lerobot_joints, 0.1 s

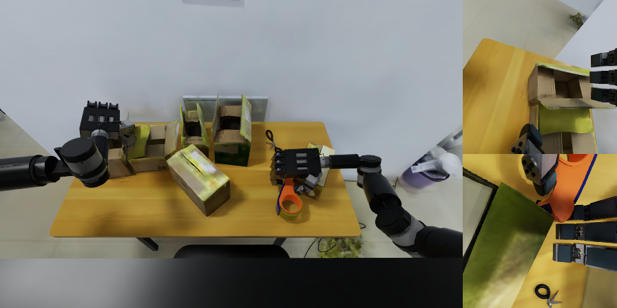R joints 120 -75 -37 -34 46 99 -130, 452 -228 68, 2 -17 -99, -68 -72 11, 22, tips -108 -66 131, -112 -114 127, -75 -117 126, -46 -127 116. L joints -131 -35 -15 115 28 -98 108, 551 416 228, -20 22 -96, 57 82 7, 114, tips -110 43 144, -160 173 129, -134 195 129, -108 213 121. Torso joints 27. Base. Head 0 54. Camera 42 2 860, 58 0 -81, 0 -100 0
{"right_j1.pos": 120.0, "right_j2.pos": -74.9, "right_j3.pos": -37.4, "right_j4.pos": -33.6, "right_j5.pos": 46.3, "right_j6.pos": 99.1, "right_j7.pos": -130.3, "right_grip.pos": 19, "right_thumb_x.pos": -108.4, "right_thumb_y.pos": -65.8, "right_thumb_z.pos": 130.6, "right_index_x.pos": -111.5, "right_index_y.pos": -114.1, "right_index_z.pos": 126.6, "right_middle_x.pos": -74.9, "right_middle_y.pos": -117.0, "right_middle_z.pos": 125.6, "right_ring_x.pos": -46.2, "right_ring_y.pos": -126.8, "right_ring_z.pos": 116.2, "left_j1.pos": -131.0, "left_j2.pos": -35.3, "left_j3.pos": -15.2, "left_j4.pos": 115.1, "left_j5.pos": 28.2, "left_j6.pos": -97.7, "left_j7.pos": 107.6, "left_grip.pos": 100, "left_thumb_x.pos": -109.5, "left_thumb_y.pos": 43.0, "left_thumb_z.pos": 143.6, "left_index_x.pos": -159.8, "left_index_y.pos": 172.9, "left_index_z.pos": 129.0, "left_middle_x.pos": -134.3, "left_middle_y.pos": 194.5, "left_middle_z.pos": 128.8, "left_ring_x.pos": -107.6, "left_ring_y.pos": 213.1, "left_ring_z.pos": 121.2, "t1.pos": 27.0, "forward.pos": 0.0, "left.pos": 0.0, "turn_left.pos": 0.0, "pan.pos": 0.0, "tilt.pos": 54.3}

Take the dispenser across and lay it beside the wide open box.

{"right_j1.pos": 114.8, "right_j2.pos": -79.5, "right_j3.pos": -42.8, "right_j4.pos": -43.9, "right_j5.pos": 55.4, "right_j6.pos": 88.9, "right_j7.pos": -120.3, "right_grip.pos": 18, "right_thumb_x.pos": -108.6, "right_thumb_y.pos": -65.9, "right_thumb_z.pos": 130.5, "right_index_x.pos": -112.2, "right_index_y.pos": -114.9, "right_index_z.pos": 126.3, "right_middle_x.pos": -75.1, "right_middle_y.pos": -117.3, "right_middle_z.pos": 125.7, "right_ring_x.pos": -46.3, "right_ring_y.pos": -127.0, "right_ring_z.pos": 116.3, "left_j1.pos": -131.0, "left_j2.pos": -35.3, "left_j3.pos": -15.2, "left_j4.pos": 115.2, "left_j5.pos": 28.2, "left_j6.pos": -97.7, "left_j7.pos": 107.6, "left_grip.pos": 100, "left_thumb_x.pos": -109.3, "left_thumb_y.pos": 43.6, "left_thumb_z.pos": 143.4, "left_index_x.pos": -159.1, "left_index_y.pos": 172.2, "left_index_z.pos": 129.4, "left_middle_x.pos": -133.8, "left_middle_y.pos": 194.0, "left_middle_z.pos": 129.1, "left_ring_x.pos": -107.0, "left_ring_y.pos": 212.4, "left_ring_z.pos": 121.6, "t1.pos": 27.0, "forward.pos": 0.0, "left.pos": 0.0, "turn_left.pos": 0.0, "pan.pos": 0.0, "tilt.pos": 54.2}
